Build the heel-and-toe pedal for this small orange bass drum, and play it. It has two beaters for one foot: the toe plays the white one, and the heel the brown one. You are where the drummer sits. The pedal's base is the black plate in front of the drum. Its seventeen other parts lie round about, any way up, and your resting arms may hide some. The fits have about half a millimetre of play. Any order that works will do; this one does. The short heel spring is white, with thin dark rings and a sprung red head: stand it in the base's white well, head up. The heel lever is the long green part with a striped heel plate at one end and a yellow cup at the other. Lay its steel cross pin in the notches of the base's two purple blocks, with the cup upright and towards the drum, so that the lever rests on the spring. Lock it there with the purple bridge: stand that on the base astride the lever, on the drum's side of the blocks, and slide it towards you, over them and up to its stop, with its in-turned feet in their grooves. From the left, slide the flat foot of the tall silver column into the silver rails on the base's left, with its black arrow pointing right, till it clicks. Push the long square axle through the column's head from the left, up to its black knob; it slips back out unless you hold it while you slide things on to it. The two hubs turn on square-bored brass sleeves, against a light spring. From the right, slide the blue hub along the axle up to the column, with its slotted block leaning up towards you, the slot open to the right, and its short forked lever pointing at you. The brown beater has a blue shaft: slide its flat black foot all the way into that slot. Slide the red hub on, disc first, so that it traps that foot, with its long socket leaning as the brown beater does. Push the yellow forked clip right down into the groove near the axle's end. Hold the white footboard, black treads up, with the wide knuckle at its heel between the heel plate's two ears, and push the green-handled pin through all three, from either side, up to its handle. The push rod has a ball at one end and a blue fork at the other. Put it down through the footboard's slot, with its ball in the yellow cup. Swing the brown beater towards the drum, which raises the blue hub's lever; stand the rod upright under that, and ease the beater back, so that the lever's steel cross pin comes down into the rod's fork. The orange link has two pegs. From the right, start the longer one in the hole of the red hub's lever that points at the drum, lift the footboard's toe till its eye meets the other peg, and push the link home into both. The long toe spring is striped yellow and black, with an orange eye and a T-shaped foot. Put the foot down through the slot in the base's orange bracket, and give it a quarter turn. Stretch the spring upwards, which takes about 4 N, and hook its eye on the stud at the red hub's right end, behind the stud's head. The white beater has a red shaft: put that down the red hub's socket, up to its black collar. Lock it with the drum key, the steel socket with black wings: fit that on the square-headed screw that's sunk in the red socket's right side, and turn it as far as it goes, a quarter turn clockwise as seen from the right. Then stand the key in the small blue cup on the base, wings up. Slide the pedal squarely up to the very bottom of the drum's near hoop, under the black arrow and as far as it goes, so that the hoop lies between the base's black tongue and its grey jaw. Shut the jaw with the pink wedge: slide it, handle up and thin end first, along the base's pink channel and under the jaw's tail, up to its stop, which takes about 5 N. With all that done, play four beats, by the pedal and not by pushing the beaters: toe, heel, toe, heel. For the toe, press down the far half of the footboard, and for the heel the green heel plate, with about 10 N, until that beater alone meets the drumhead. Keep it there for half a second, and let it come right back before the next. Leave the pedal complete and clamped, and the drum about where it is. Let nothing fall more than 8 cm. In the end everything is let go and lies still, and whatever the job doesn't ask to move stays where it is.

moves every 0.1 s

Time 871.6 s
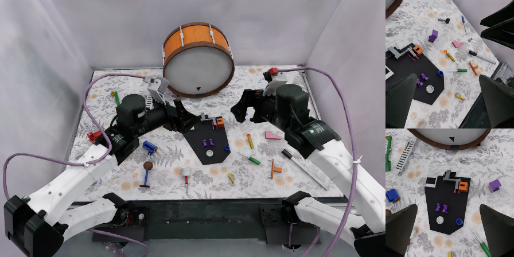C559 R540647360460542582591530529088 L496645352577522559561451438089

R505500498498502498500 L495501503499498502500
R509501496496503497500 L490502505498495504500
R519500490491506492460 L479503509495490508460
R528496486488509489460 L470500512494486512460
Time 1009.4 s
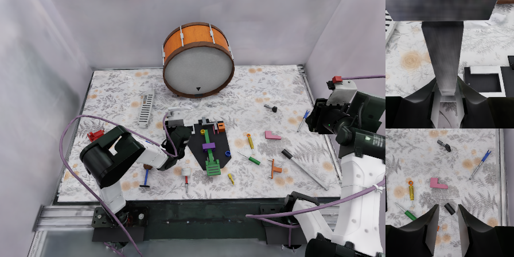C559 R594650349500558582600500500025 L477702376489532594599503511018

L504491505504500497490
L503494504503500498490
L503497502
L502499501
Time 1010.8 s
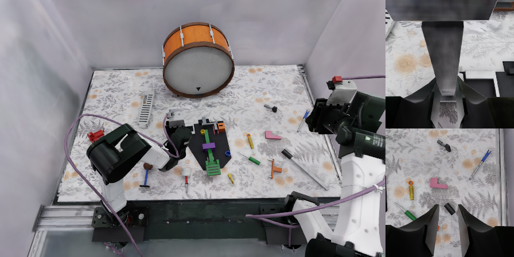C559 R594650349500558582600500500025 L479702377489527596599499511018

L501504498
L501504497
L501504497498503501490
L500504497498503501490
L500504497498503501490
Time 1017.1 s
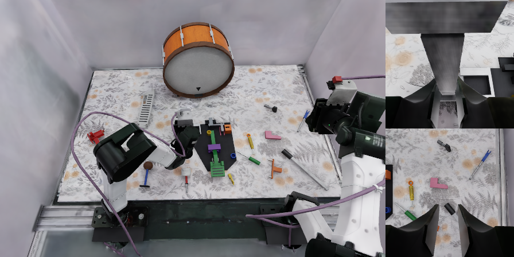C559 R594650349500558582600500500025 L489704377497531595600498504018

L507497503
L504497503
L503496504
L502496504
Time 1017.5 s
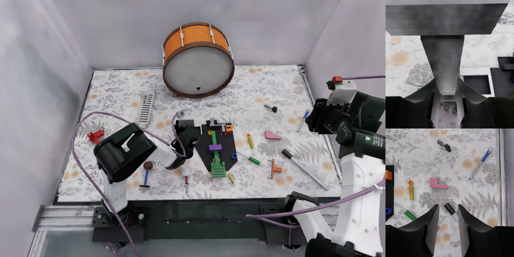C559 R594650349500558582600500500025 L490704377499531595600498502018

L501497504
L501497504
L501497504
L501497504
L500497504
L500497503
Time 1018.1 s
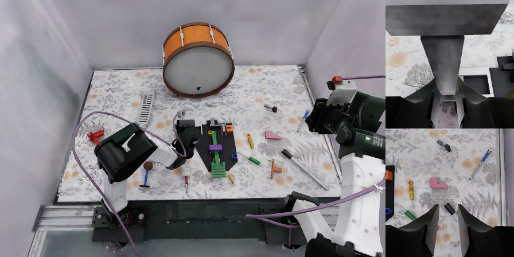C559 R594650349500558582600500500025 L491704377499531595600499501018

L498497503
L497497502
L497497502
L497497502
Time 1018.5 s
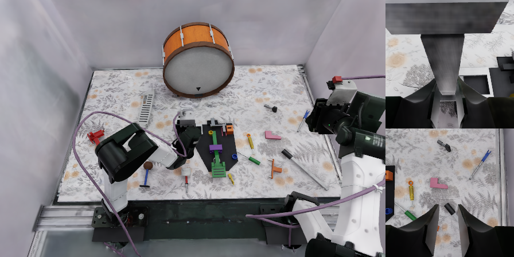C559 R594650349500558582600500500025 L491704378500531595600499501018

L497497502
L499499501500499499490
L501500500498501499490
L501500500498501499514
L500500500498500499511
L500500500499500499511
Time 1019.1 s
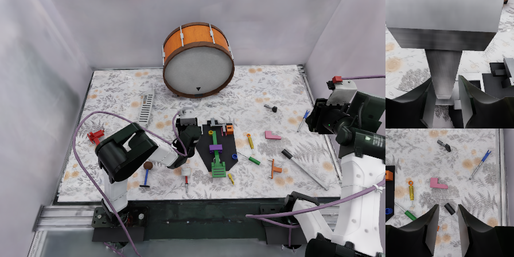C559 R594650349500558582600500500025 L493700379501527596600494500029

L494508495496500504500
L490514492494500506500
L490514492494500506500
L490514492494500506500
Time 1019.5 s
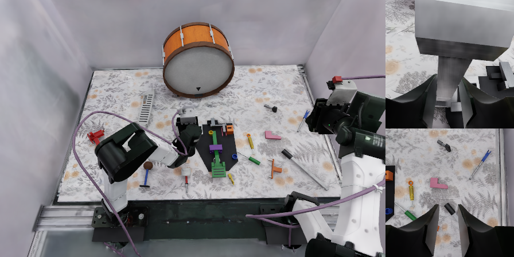C559 R594650349500558582600500500025 L494700379502527596600493500029

L490514492495500506500
L491515493495500506500
L491514494496499506500
L492512496497499505500
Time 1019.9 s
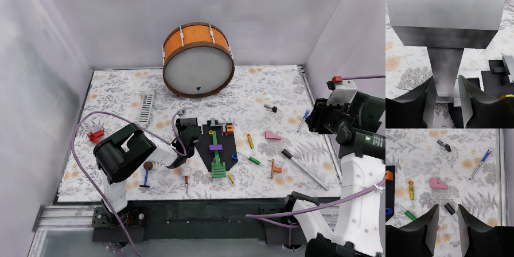C559 R594650349500558582600500500025 L493701378503530595600495499029

L494508498498499503500
L496505499
L498503500
hold
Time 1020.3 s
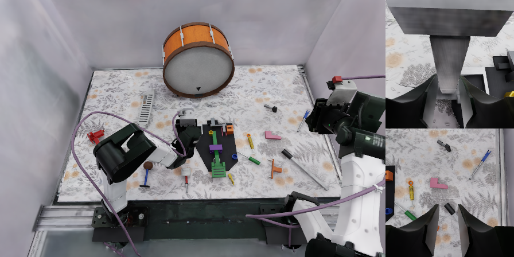C559 R594650349500558582600500500025 L492703377502532595600497499029

hold
L500501501499499501500
L501501501
L504501502499499502500
L508500503500498502500
L508498504
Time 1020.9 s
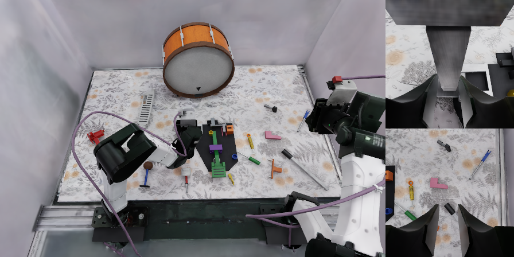C559 R594650349500558582600500500025 L492704377501534594600499499029

L511497505
L510497505
L510496505
L511496505
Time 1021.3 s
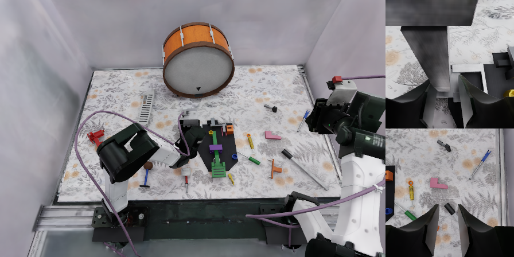C559 R594650349500558582600500500025 L494704377500534594600501500029

L513495504
L514495504
L516495505501500497500
L516495505501500497500
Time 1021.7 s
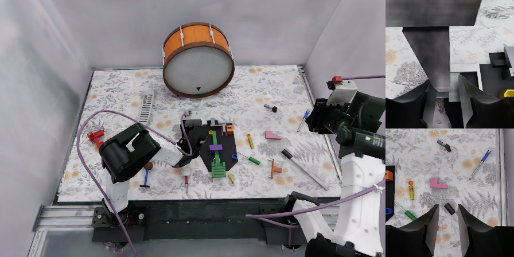C559 R594650349500558582600500500025 L496704377499534594600502500029

L515495505502500497500
L516495504502500497500
L517495504502500497500
L517495504502500496500
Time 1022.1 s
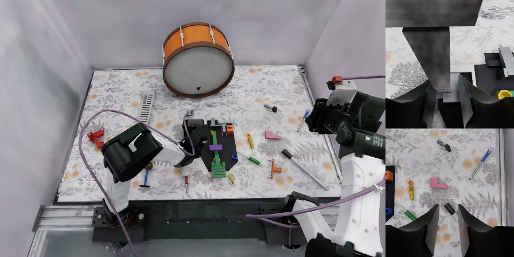C559 R594650349500558582600500500025 L498704377499534594600502500029

L517495504501500496500
L517495504501500496500
L516494504501500497500
L516495504502500497500
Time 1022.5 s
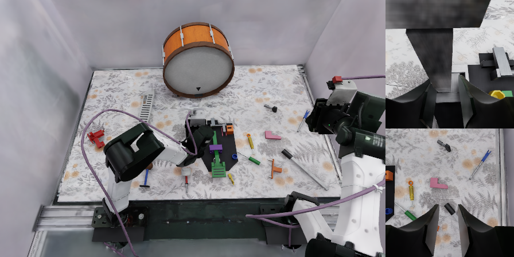C559 R594650349500558582600500500025 L500704377499534594600502500029

L515495504502500497500
L513495504502500496500
L512494504502500496500
L510494504501500496500
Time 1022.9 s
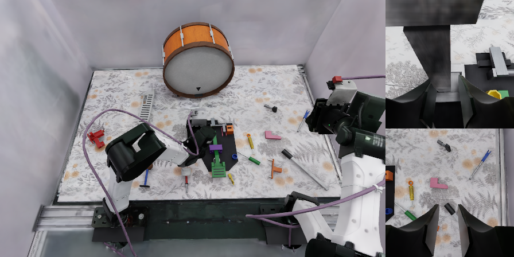C559 R594650349500558582600500500025 L501704377499534594600501500029

L509494504501500497500
L509495505501500497500
L509494505502500497500
L508495504502500497500
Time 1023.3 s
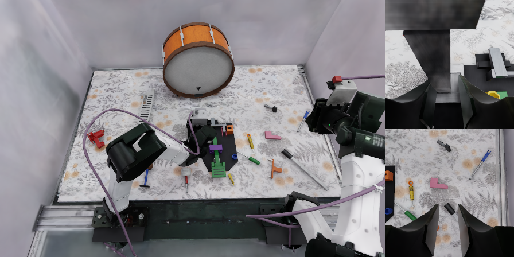C559 R594650349500558582600500500025 L502704377498534594600502501030

L508495503502501497500
L507495502501501497500
L507495502501502497500
L507495502501502497500
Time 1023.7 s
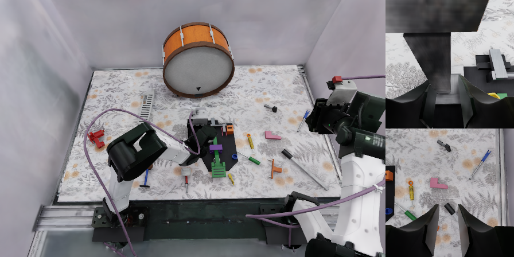C559 R594650349500558582600500500025 L502704378498534594600502502030

L506495501501502497500
L505495502502501497500
L505495501501501497500
L505495501501501497500
L505496501501501497500
L505496501501501497500
L505496501
L504496501
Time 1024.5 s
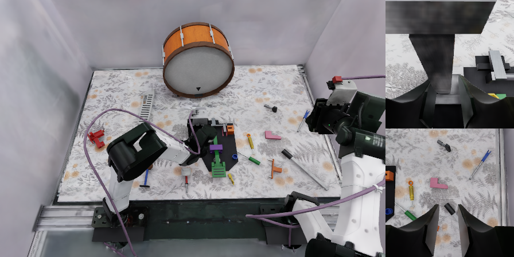C559 R594650349500558582600500500025 L502704378499533594600500501030

L503497501
L502498500
hold
hold
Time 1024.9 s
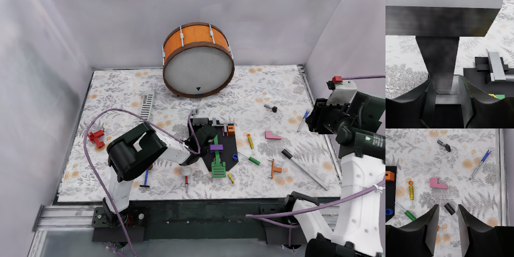C559 R594650349500558582600500500025 L503703378500533595600499501030

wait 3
R500506502497499499500 L498499498
R500512503495498498500 L497499497498500499500
R501525505489495496500 L496497490
R501537506484492493500 L494495484
R500548506479490492519 L494491478
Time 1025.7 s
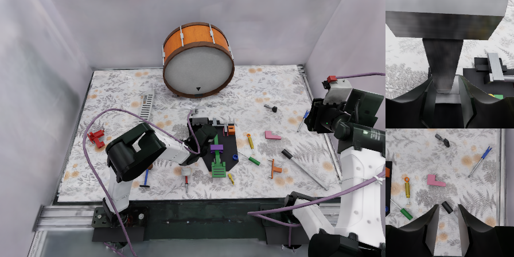C559 R595655351499564577600497503028 L503702378500533595600496501030

R500553503477488491519 L493488472498502502500
R500552497477488490514 L490479472497505502500
R499547493478487490500 L486473474496509503500
R498534492484489492500 L484479480496508503500
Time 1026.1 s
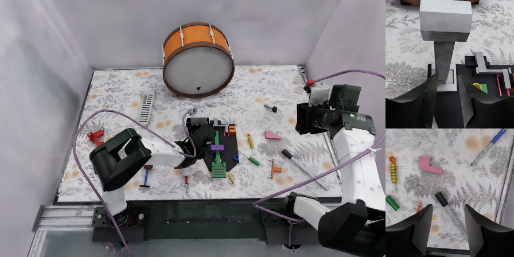C559 R596669353498579562599492514044 L506690372509530595599488494030

R498532491484490493500 L479480482496509505500
R499531489484490493500 L468494482494509512500
R498533489484489493500 L462502481493509516500
R497535487482488493500 L459498480494510517500
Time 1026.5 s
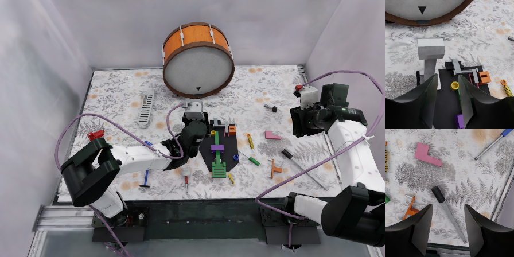C559 R596677352498586551596488524044 L507674367525525594596479480030

R497534486482488494500 L457497481495510516500
R497532486483488494500 L456503480495510517500
R497532484482488494500 L456508477496511518500
R497531482482487494500 L457512475496511519500
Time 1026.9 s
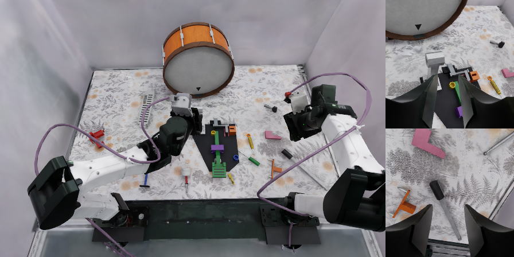C559 R595685351498592539593487534044 L501659362538518591591477466030

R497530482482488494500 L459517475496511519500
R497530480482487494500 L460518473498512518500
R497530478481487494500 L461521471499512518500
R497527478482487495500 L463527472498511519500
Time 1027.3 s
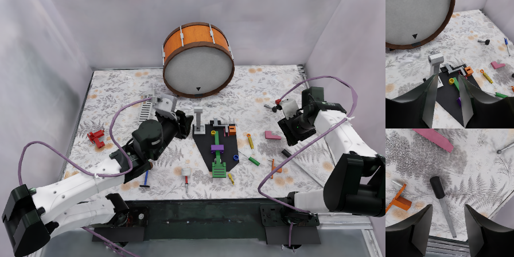C559 R595692349500596527588487546044 L493648353551510586585480452030

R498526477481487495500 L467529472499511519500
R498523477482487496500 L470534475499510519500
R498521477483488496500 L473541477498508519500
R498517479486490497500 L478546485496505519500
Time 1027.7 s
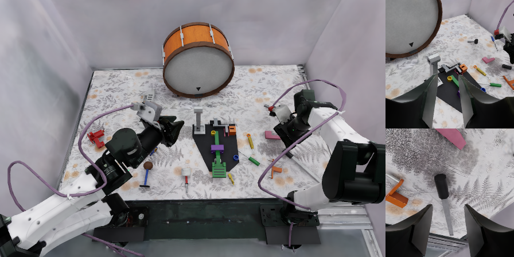C559 R595698347502599516583490555044 L487640344561502579578486440030

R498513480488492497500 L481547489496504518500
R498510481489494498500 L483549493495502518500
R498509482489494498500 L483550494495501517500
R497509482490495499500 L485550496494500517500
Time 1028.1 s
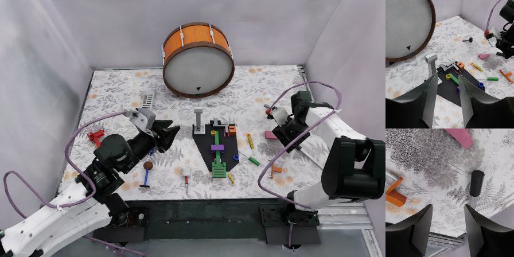C559 R595700346503599512580490559044 L484639339567499575574490434030

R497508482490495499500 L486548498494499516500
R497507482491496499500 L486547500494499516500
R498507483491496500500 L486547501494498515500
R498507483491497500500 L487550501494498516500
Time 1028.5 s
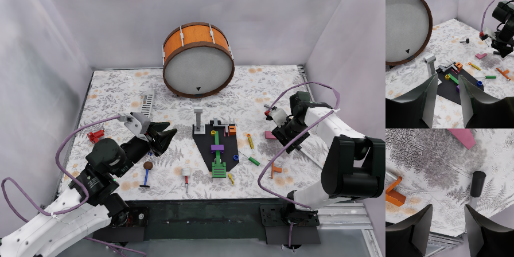C559 R595700346503599511579491561044 L483638336569495572572493431030

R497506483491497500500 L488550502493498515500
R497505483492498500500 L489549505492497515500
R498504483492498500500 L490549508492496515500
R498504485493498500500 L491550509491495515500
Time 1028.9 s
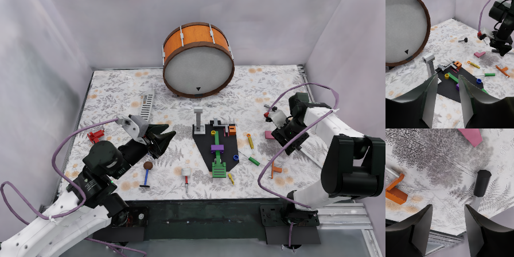C559 R595701344503600508579492561044 L482638335571495570570495429030

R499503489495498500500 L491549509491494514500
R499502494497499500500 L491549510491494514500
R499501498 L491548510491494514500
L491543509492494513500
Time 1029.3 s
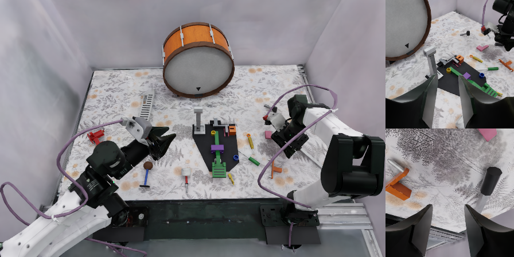C559 R594702341503600503578496563044 L481644335571502571571497430030

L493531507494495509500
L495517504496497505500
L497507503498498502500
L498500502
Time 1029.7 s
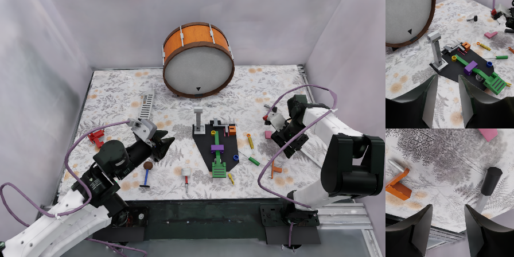C559 R594702341503600503577496563044 L480651337568510573573499432030

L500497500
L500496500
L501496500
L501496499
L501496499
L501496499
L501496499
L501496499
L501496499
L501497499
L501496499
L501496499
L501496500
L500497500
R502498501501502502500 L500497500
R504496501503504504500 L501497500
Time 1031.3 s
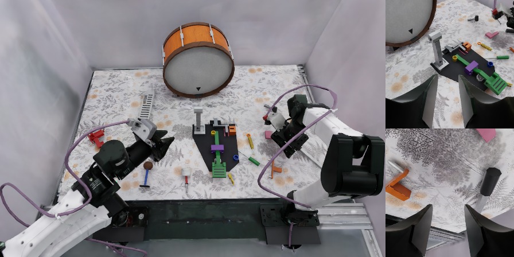C559 R594702341503600504578495563044 L480651337568510573574499432030

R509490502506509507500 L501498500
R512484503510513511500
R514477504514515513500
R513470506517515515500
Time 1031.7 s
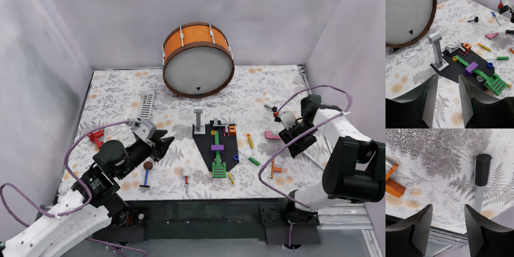C559 R599700341499600508585497553044 L480650337568509573574499432030

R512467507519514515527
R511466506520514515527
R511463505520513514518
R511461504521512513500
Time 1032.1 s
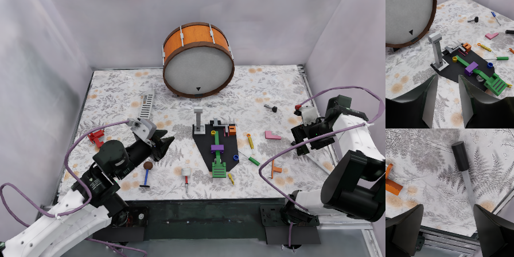C559 R606692340491596527594499534070 L480650337568509573574499432030

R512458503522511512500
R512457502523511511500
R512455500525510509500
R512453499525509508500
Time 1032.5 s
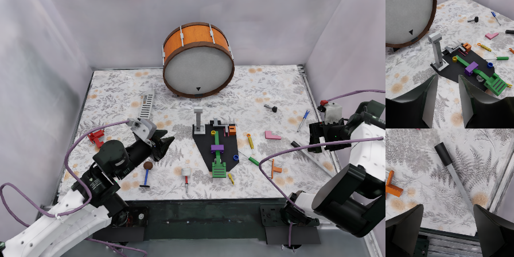C559 R613682339491588547599501517070 L480650337568509573574499432030

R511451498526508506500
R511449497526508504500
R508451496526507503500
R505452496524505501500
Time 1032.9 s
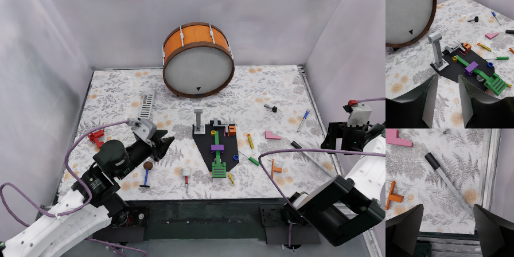C559 R619671335497576565600501502070 L480650337568509573574499432030

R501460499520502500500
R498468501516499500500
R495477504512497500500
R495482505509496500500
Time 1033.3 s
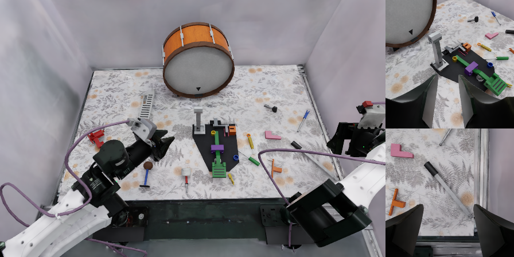C559 R621666334500569572600502499070 L480650337568509573574499432030

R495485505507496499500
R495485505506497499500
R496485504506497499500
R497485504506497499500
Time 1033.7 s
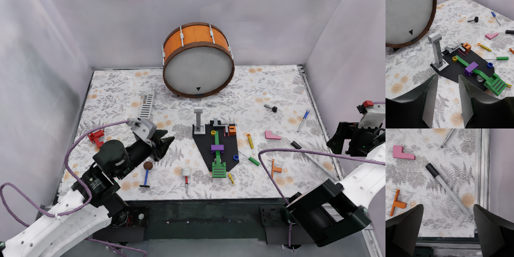C559 R620665334499568573600502499070 L480650337568509573574499432030

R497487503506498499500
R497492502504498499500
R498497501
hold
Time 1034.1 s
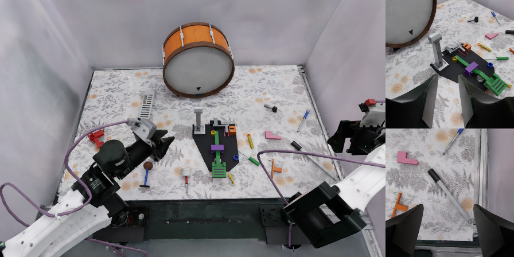C559 R619661335498564577600500502070 L480650337568509573574499432030

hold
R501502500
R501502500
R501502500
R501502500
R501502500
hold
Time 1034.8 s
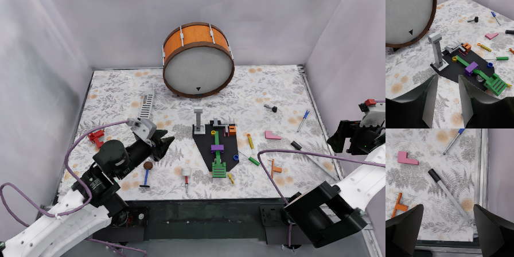C559 R619662335498564577600501502070 L480650337568509573574499432030

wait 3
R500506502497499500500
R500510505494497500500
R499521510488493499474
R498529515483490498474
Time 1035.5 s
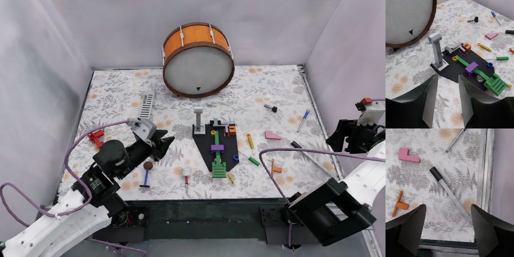C559 R618665337493568573600504506054 L480650337568509573574499432030

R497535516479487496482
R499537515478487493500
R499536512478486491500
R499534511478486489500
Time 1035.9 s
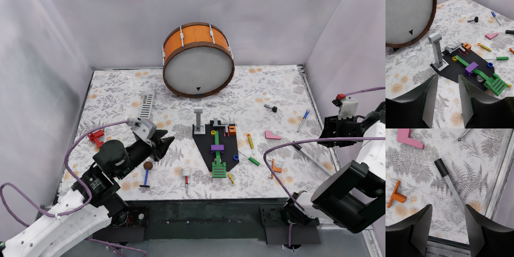C559 R615677343483582554598506521045 L480650337568509573574499432030

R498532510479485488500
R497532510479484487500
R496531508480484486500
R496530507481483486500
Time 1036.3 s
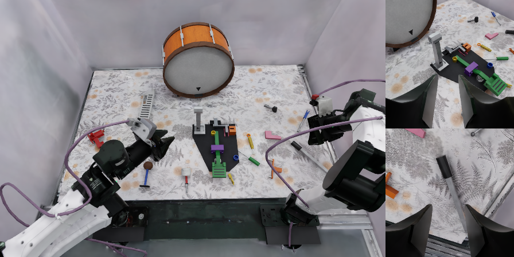C559 R612687347482592535593505535045 L480650337568509573574499432030

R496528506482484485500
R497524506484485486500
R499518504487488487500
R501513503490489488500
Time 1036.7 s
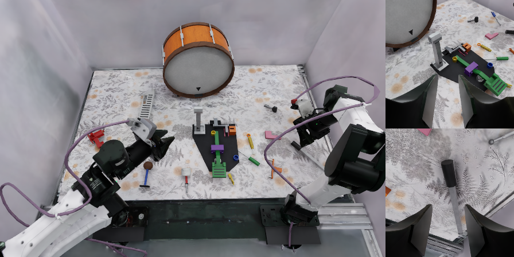C559 R608696350487598515586504550045 L480650337568509573574499432030

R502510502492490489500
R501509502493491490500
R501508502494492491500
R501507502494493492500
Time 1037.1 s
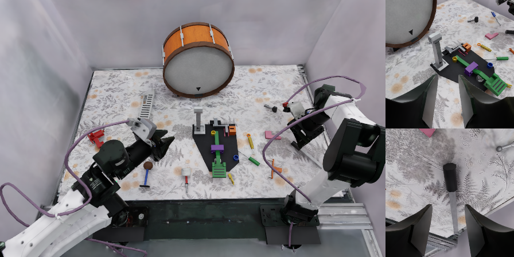C559 R607699350491599508583503556045 L480650337568509573574499432030

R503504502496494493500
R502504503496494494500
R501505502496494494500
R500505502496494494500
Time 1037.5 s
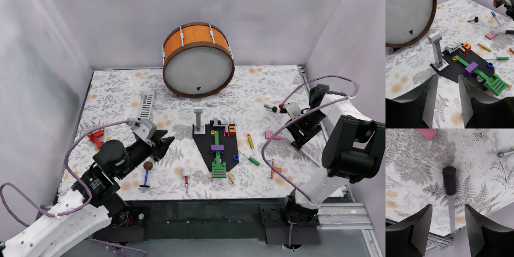C559 R607701351494600504580502560045 L480650337568509573574499432030

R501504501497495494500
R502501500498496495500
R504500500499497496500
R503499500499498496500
